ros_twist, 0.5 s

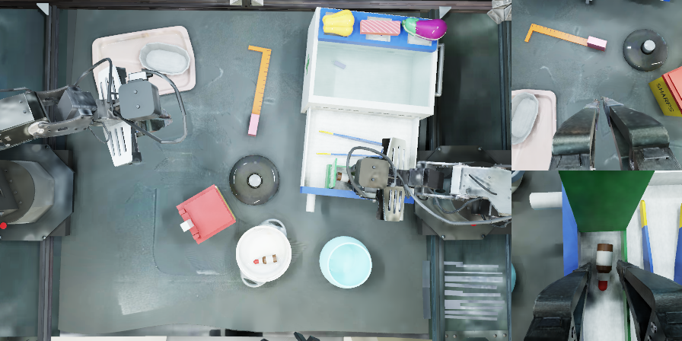R 29 -218 91, 6 56 -83, 99 -10 0, 23. L 128 139 195, 12 -63 -77, -98 -19 0, 0. Camera 1 -1 861, 6 -3 -100, 0 -100 3

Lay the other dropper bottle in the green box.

right_twist: {linear: {x: -0.026, y: 0.011, z: 0.104}, angular: {x: -0.05, y: 0.01, z: 0.04}}
right_gripper: {position: 0.023}
left_twist: {linear: {x: 0.000, y: 0.000, z: 0.000}, angular: {x: 0.00, y: 0.00, z: 0.00}}
left_gripper: {position: 0.000}
